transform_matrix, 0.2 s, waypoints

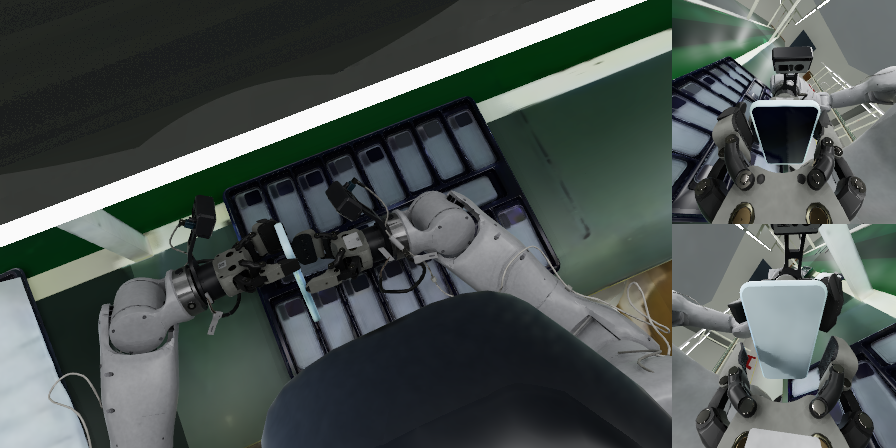R 333 22 217, 6 100 6, 71 0 -70, 103. L 365 23 249, 4 -100 4, -70 0 71, 87. Camera 191 18 1015, 23 -9 -97, -39 -92 0
right matrix: 0.698 0.713 0.061 0.333 -0.086 -0.002 0.996 0.022 0.711 -0.701 0.060 0.217; gripper: 0.103
left matrix: 0.709 -0.705 0.037 0.365 0.051 -0.001 -0.999 0.023 0.704 0.709 0.035 0.249; gripper: 0.087

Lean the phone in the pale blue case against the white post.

right matrix: 0.696 0.716 0.060 0.332 -0.085 -0.001 0.996 0.015 0.713 -0.699 0.060 0.217; gripper: 0.104
left matrix: 0.709 -0.705 0.033 0.365 0.047 0.001 -0.999 0.033 0.704 0.710 0.034 0.250; gripper: 0.062
